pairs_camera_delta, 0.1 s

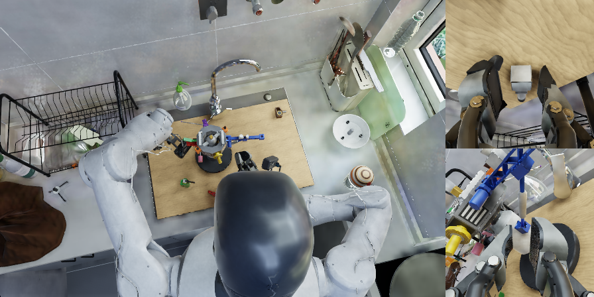R 59 22 1145, -48 -85 23, 59 -12 80, 18. L -254 -20 1293, -12 24 96, -55 79 -27, 33. Camera 1243, -1 -32 -95

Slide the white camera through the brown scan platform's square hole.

R: position x=+0 y=+0 z=+0 | L: position x=+0 y=+0 z=+1 rotation rx=+0.1 ry=+0.0 rz=+0.1 grip=+1
